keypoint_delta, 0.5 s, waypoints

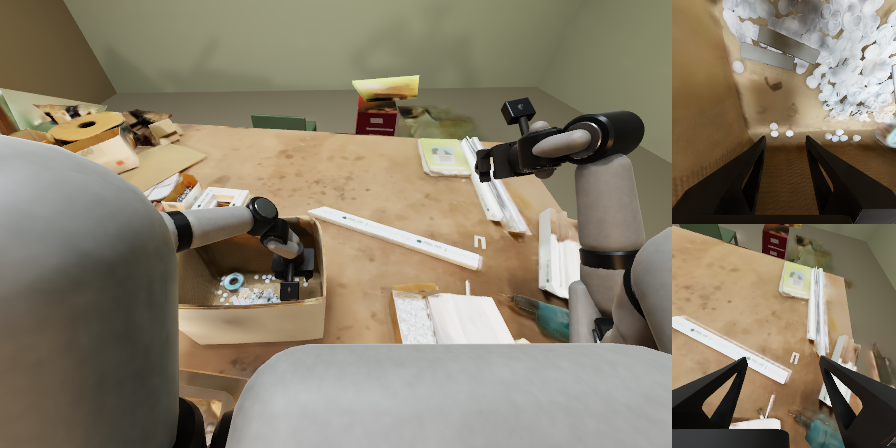R 366 315 492, 12 65 75, 98 -21 2, 89. L -106 602 378, -1 100 2, -100 -1 -3, 49. Base. Camera 659, 0 72 70, 100 0 0

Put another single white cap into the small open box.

R500500500500500500500501500 L502517502496500501505500503 B500500500
